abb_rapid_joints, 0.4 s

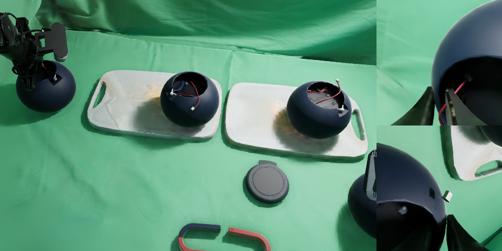R joints -5 88 -45 6 20 -97, 359 -311 103, 55 -2 -84, 84 -4 55, 13. L joints 20 122 -102 1 37 90, 527 484 99, 53 19 -83, -78 -27 -56, 10. Camera 18 17 615, 59 11 -80, 18 -98 0
T_ROB_R: MoveAbsJ [-4.5,87.9,-45.3,5.8,19.9,-97.4], vmax, fine, tool0;
T_ROB_R: g_MoveTo 12.5;
T_ROB_L: MoveAbsJ [19.8,122.3,-101.9,0.8,37.5,89.9], vmax, fine, tool0;
T_ROB_L: g_MoveTo 9.8;

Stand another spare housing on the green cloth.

T_ROB_R: MoveAbsJ [-5.0,89.2,-44.7,6.6,16.7,-98.2], vmax, fine, tool0;
T_ROB_R: g_MoveTo 0.0;
T_ROB_L: MoveAbsJ [19.8,122.2,-102.1,1.1,37.7,89.6], vmax, fine, tool0;
T_ROB_L: g_MoveTo 0.0;
